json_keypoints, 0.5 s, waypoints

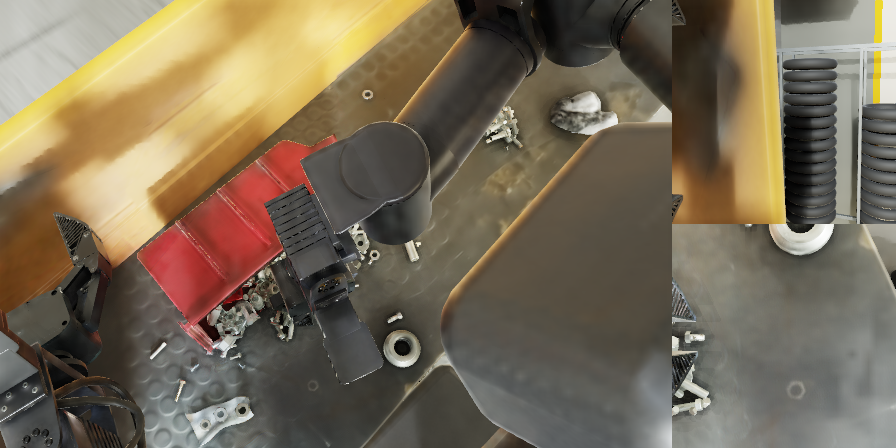R 281 15 37, 0 0 -100, 31 95 0, 20. L 485 225 270, 95 -16 -28, -16 -99 2, 103. Camera 117 129 789, 29 -27 -92, -67 -74 0
{"right": {"points": [280.5, 14.1, 157.2, 274.5, -4.4, 37.1, 287.1, 33.7, 37.3]}, "left": {"points": [370.8, 244.1, 303.3, 474.7, 164.4, 271.3, 494.4, 285.8, 269.1]}}

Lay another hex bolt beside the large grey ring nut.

{"right": {"points": [272.5, 16.4, 131.0, 269.3, 7.2, 10.9, 275.6, 26.2, 11.0]}}
